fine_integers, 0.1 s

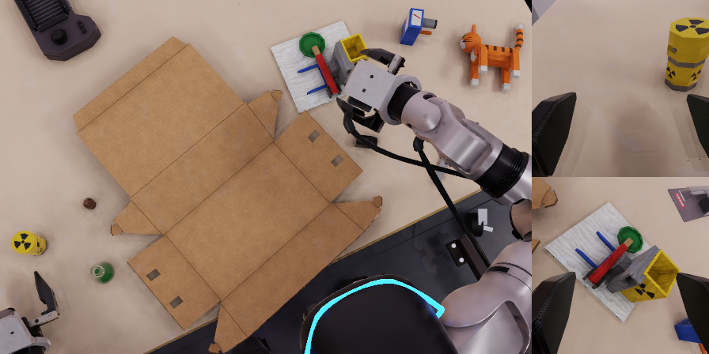R 375 -191 99, 76 25 -60, 56 -73 40, 74. L 301 406 34, 96 3 -28, 0 -99 -13, 82. Camera 123 67 918, 20 -9 -98, -41 -91 0
37474,-19055,9924,24964,11131,13497,7409,30104,40649,3432,-24283,1265,-18228,8180

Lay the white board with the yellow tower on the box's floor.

38019,-19917,9921,26622,8584,12338,7528,30104,40657,3437,-24281,1260,-18229,8180
